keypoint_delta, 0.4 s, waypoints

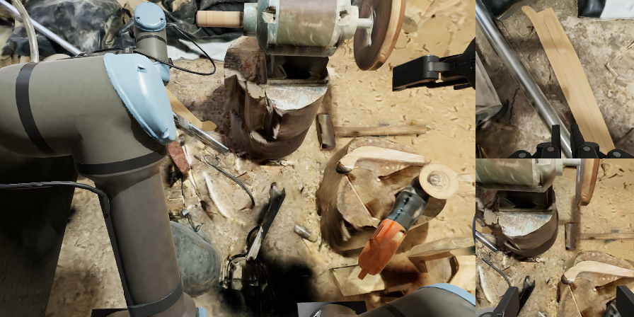R 280 333 286, -1 87 49, 100 -1 3, 88. L -284 767 685, -24 94 26, 91 13 38, 13. Camera 947, 1 90 44, 100 -1 0

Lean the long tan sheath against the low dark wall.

L451540570518500521478500479
